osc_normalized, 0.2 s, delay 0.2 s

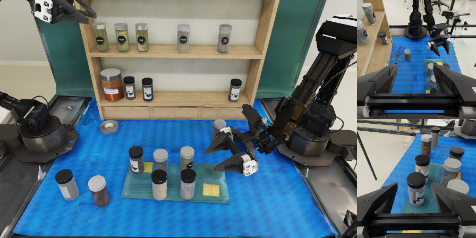R -173 -99 136, -27 93 -24, 96 28 1, 53. L -2 227 464, -1 -94 -35, -100 1 1, 53. Camera -621 5 603, 81 -1 -59, 0 -100 2

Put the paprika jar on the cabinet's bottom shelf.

[-0.017, 0.049, -0.025, 0.000, -0.002, 0.000, -1.00, 0.000, 0.000, 0.000, 0.000, 0.000, 0.000, -0.73]
